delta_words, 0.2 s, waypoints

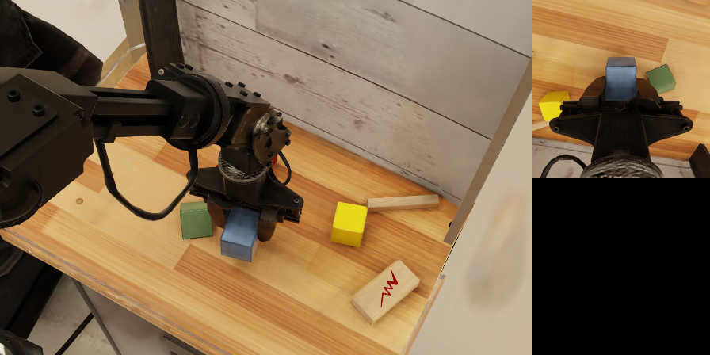R -18 593 306, 0 100 1, -96 0 29, 29. Camera 645, 0 86 51, 100 0 0

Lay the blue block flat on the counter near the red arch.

R right 12 down 6 near 2 ccw 1 close 11
